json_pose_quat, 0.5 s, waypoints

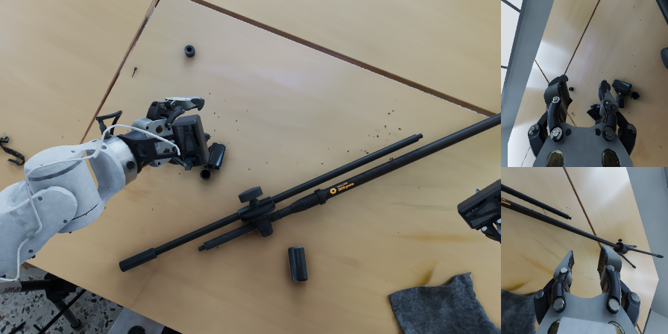R 515 -318 179, 72 40 -57, 70 -46 55, 46. L 446 164 153, 78 -41 -48, -63 -48 -61, 53. Camera 250 -12 876, 21 8 -98, 38 -93 0
{"right": {"position": [0.515, -0.318, 0.179], "rotation": [0.050, 0.722, 0.515, 0.460], "gripper": 0.046}, "left": {"position": [0.446, 0.164, 0.153], "rotation": [0.074, -0.697, 0.503, -0.506], "gripper": 0.053}}

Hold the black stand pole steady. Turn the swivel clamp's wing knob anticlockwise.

{"right": {"position": [0.556, -0.299, 0.131], "rotation": [0.126, 0.601, 0.717, 0.330], "gripper": 0.045}, "left": {"position": [0.372, 0.117, 0.143], "rotation": [0.134, -0.489, 0.719, -0.476]}}
